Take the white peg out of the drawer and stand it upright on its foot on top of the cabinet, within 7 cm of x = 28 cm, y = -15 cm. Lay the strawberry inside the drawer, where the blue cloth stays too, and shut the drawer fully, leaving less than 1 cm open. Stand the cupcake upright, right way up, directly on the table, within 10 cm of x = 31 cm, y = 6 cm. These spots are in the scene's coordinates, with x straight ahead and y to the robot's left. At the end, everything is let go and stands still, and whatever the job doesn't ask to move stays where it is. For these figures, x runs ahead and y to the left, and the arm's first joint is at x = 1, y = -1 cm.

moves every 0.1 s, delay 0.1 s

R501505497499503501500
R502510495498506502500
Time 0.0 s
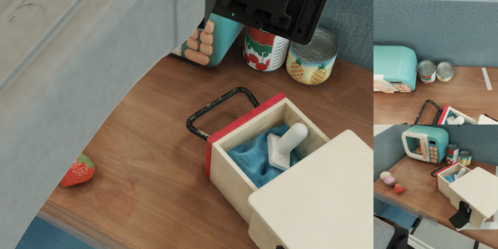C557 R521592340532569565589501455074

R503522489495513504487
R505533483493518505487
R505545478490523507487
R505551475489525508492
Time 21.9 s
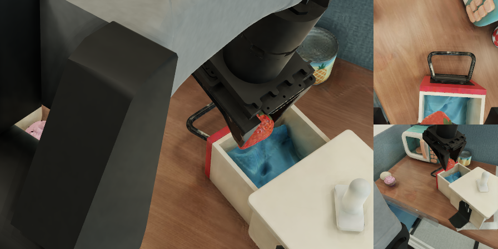C557 R523621329483597519577501564039

R517523502497495500500
R512526505498496500500
R510526504498497500500
R506528500496498501500
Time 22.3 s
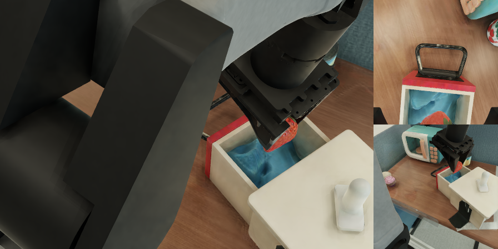C557 R529625331483597519574500567039

R502528499496499501500
R500530496495499502500
R498530493494500503500
R497527492494500503500
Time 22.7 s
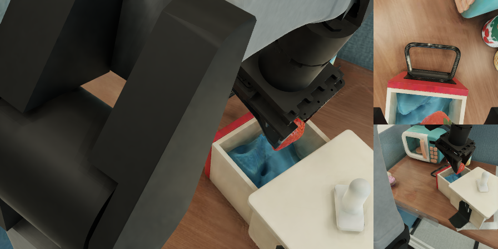C557 R531629333484597521573497568039

R497525492494500503500
R497525492494500503500
R498526493494500503500
R497526492494500503500
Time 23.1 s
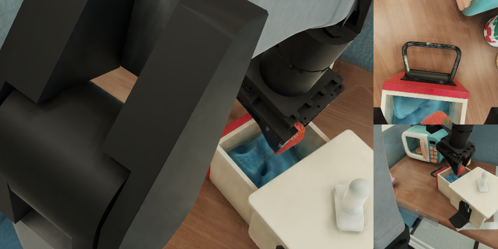C557 R532631333484597520573498568039

R497525492495500503500
R496522491495500502500
R495520491495500503500
R495519491494500503500
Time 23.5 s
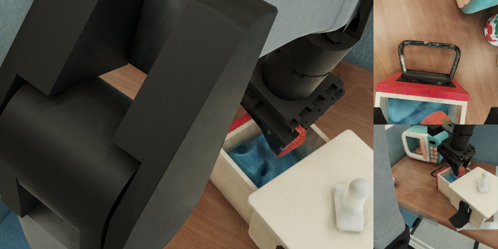C557 R532633334484597520573497568039

R495518491494500503500
R495518491495500503500
R496515492495500502500
R498509495
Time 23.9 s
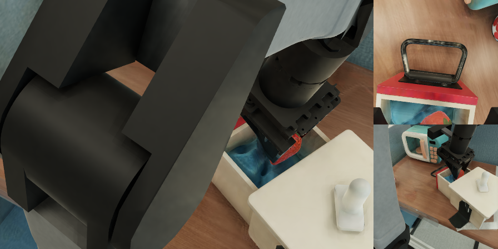C557 R531636332482597517573501568039

R501503499
R501501499
hold
hold
hold
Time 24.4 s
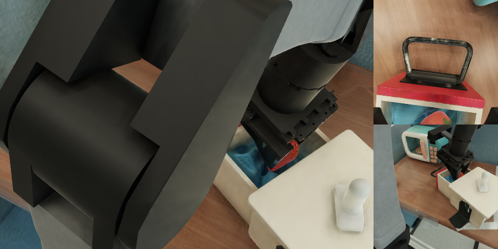C557 R531638331481597516573503568039

hold
R499501500500500500514
R499501500500500500510
hold
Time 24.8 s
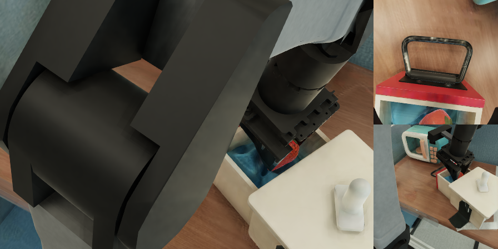C557 R531638331482597516573503568048

hold
hold
hold
hold
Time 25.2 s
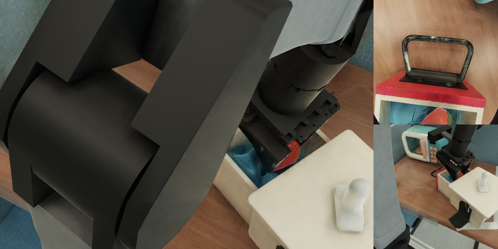C557 R531638331482597515573503568047

R499490501
R500480502
R498462507
R499446514502501497500
R488453523502501494473
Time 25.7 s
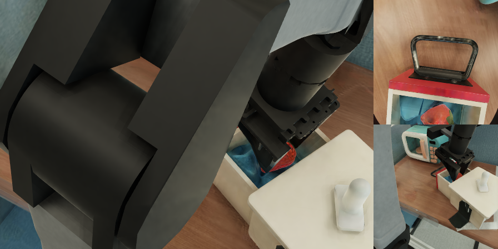C557 R530634330479597512573507568047

R477466529501501492473
R467475527499501492486
R468486524497503491488
R471495523496505489478
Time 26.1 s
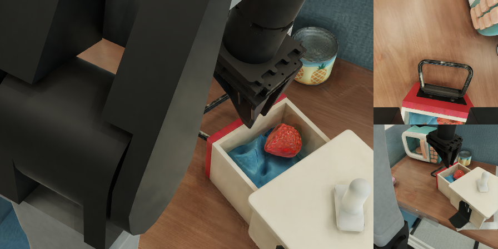C557 R521627338484598508570506571015

R475502519495506490493
R490516512495506490500
R503525505495506489500
R507521498495505491500
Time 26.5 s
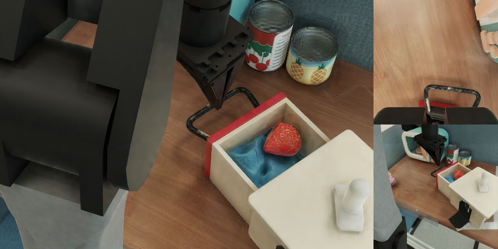C557 R513631344492600503571504571000

R512515482491504491500
R517506478491502490500
R523501473490501487500
R528498469489501486500
